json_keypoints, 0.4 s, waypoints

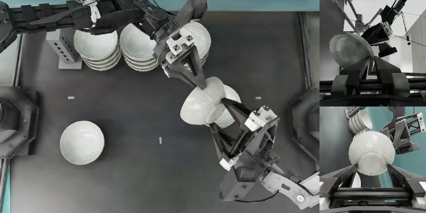R -23 -119 226, 73 62 -29, 53 -24 82, 63. L 29 -77 264, -76 -64 -10, -8 -6 99, 9. Camera -162 -4 799, 26 1 -96, 1 -100 -1
{"right": {"points": [-110.2, -193.7, 260.1, -44.3, -109.4, 192.0, -0.9, -129.3, 259.4]}, "left": {"points": [121.0, -0.1, 275.9, 28.3, -77.6, 278.0, 30.6, -75.8, 249.6]}}

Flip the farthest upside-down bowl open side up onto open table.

{"right": {"points": [-122.8, -216.3, 291.2, -64.9, -142.8, 205.0, -11.1, -159.8, 268.1]}, "left": {"points": [125.1, 1.6, 289.1, 28.6, -68.0, 270.5, 34.6, -68.3, 251.5]}}
